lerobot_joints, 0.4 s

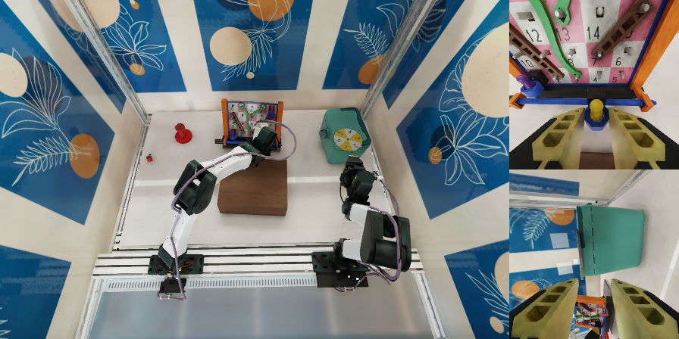R joints -13 76 16 47 -5 89, 357 -374 142, 96 -14 -24, -24 4 -97, 41. L joints -41 127 99 -18 -28 -24, 482 -16 113, 76 -4 -65, -8 -100 -3, 29. Camera -146 7 973, 50 0 -87, -2 -100 -1
{"right_j1.pos": -13.1, "right_j2.pos": 76.2, "right_j3.pos": 15.8, "right_j4.pos": 47.2, "right_j5.pos": -5.0, "right_j6.pos": 89.2, "right_grip.pos": 44, "left_j1.pos": -41.1, "left_j2.pos": 126.6, "left_j3.pos": 98.6, "left_j4.pos": -18.5, "left_j5.pos": -28.1, "left_j6.pos": -23.6, "left_grip.pos": 31}

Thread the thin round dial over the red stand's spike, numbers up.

{"right_j1.pos": -13.4, "right_j2.pos": 75.5, "right_j3.pos": 16.0, "right_j4.pos": 53.2, "right_j5.pos": -5.7, "right_j6.pos": 89.5, "right_grip.pos": 44, "left_j1.pos": -40.9, "left_j2.pos": 127.3, "left_j3.pos": 100.1, "left_j4.pos": -17.2, "left_j5.pos": -26.9, "left_j6.pos": -23.0, "left_grip.pos": 0}
